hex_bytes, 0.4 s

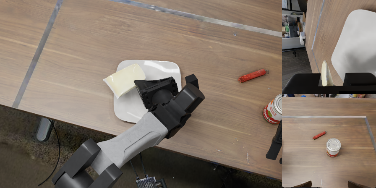R 351 818 165, 19 66 73, 97 -2 -25, 74. L -11 946 370, -30 48 82, 23 87 -43, 7. Camera 1046, 0 94 34, 100 0 0

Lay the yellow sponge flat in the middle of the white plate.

8008008008008008000009219C37F77B98488F9FFF
